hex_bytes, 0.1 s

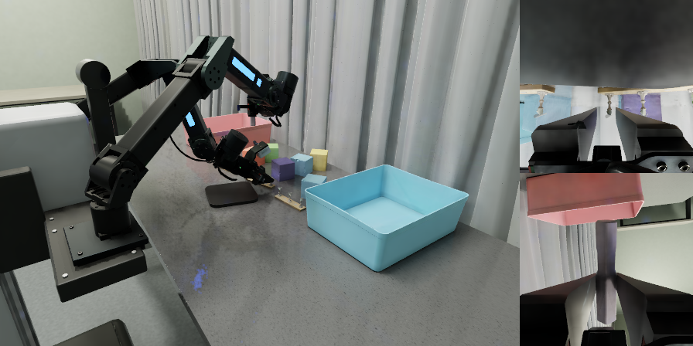R -24 235 1108, -44 24 86, -90 -10 -43, 20. L 26 438 992, 77 52 36, -42 1 91, 23. Camera 470, 0 39 92, 100 1 0

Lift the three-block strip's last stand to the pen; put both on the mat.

800800800800800800FFF801804818800800800B97
